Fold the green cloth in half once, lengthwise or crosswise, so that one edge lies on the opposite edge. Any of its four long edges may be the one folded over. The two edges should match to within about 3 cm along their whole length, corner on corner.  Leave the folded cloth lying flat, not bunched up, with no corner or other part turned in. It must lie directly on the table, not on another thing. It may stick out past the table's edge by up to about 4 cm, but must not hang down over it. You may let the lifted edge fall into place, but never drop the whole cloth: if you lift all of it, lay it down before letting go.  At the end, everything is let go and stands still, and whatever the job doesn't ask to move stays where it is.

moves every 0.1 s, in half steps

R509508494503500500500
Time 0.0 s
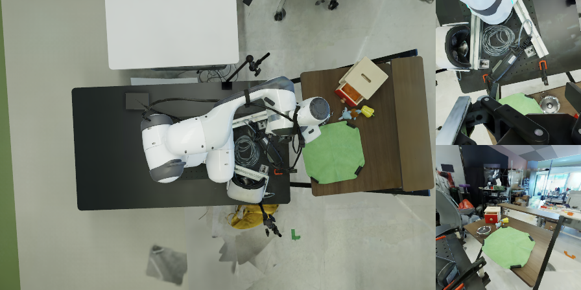C592 R561883259483598488521515597089e457815239

R516518487504498499500
R543542469513496496495
R564564451520494494495
R587588428525492494491
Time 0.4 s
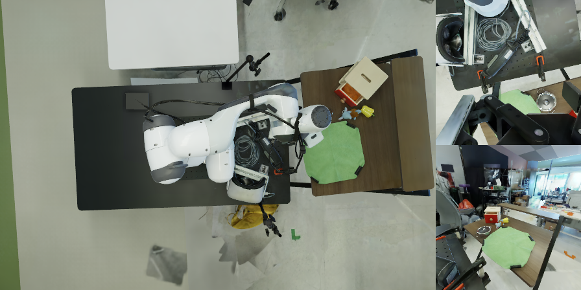C592 R565887257485599492520511597084e458814238

R601604414531490494500
R608612407531490494492
R612616406531490494500
R613616407531488494491
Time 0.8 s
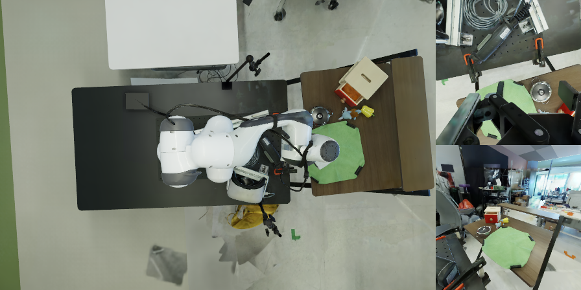C592 R582905243490599510515492599075e473807236

R616618410534488494495
R618618414534490494491
R623614411534490494495
R629614409534490494491
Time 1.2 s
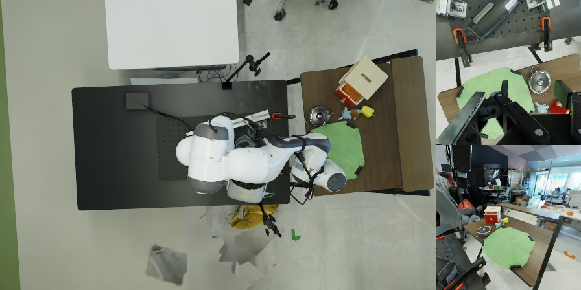C592 R596922231494596527509474596066e497802232

R633614407534488494495
R638618406533488493492
R639622404531488492495
R640626403531488492492
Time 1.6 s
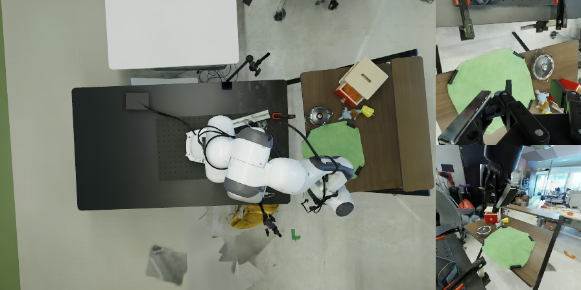C592 R613938218497590542504458591056e527807228

R636624404534486494495
R635622406537486494492
R636620407538486493495
R633614413538486490493
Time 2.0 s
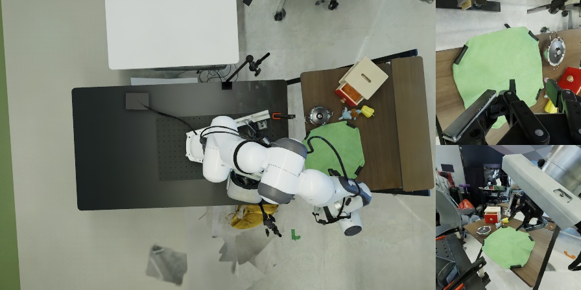C592 R627954206497584554499446584047e553821221

R629608420538486490500
R613592433533488490495
R601576442528490492500
R578550459521492493500
